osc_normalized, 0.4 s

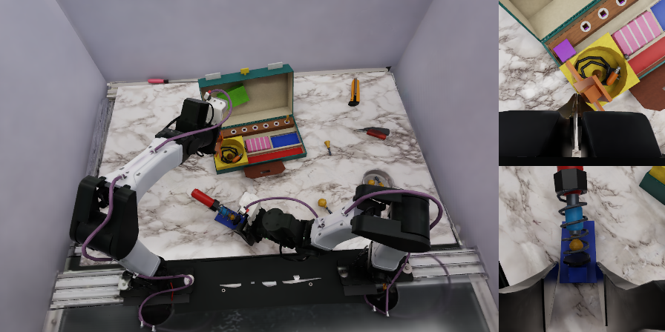R 153 64 33, 47 78 -40, 86 -51 0, 50. L 385 139 115, 62 -30 -73, -44 -90 0, 0. Camera -127 40 890, 48 -1 -88, -5 -100 -2

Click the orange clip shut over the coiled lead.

[-0.002, -0.001, 0.000, 0.000, 0.000, 0.000, -0.11, 0.016, -0.153, -0.164, 0.004, -0.002, -0.010, 1.00]
